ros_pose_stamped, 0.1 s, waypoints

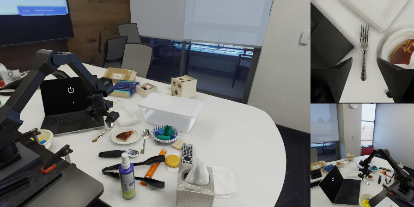R 452 37 51, 13 1 -99, 10 -100 0, 60. Camera -146 -633 616, 77 45 -45, 51 -86 0
pose: {position: {x: 0.4521, y: 0.0368, z: 0.0515}, orientation: {x: -0.997, y: -0.048, z: -0.068, w: 0.002}}
gripper: {position: 0.0601}

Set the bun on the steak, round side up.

pose: {position: {x: 0.4925, y: -0.0904, z: 0.0614}, orientation: {x: -0.992, y: 0.083, z: -0.097, w: -0.010}}
gripper: {position: 0.0599}
